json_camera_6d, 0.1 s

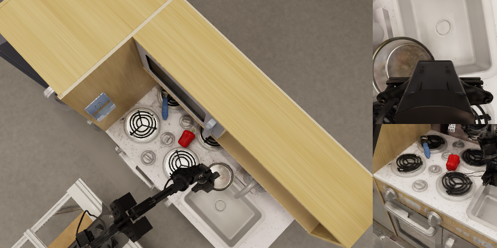R 75 201 1133, 31 36 88, -82 57 6, 7. Camera 1285, 0 -19 -98
{"arm": {"position": [0.075, 0.201, 1.133], "rotation": [0.482, 0.740, -0.469, -0.820, 0.570, 0.057], "gripper": 0.007}}

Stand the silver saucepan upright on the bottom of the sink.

{"arm": {"position": [0.078, 0.225, 1.130], "rotation": [0.336, 0.804, -0.491, -0.901, 0.426, 0.080], "gripper": 0.000}}
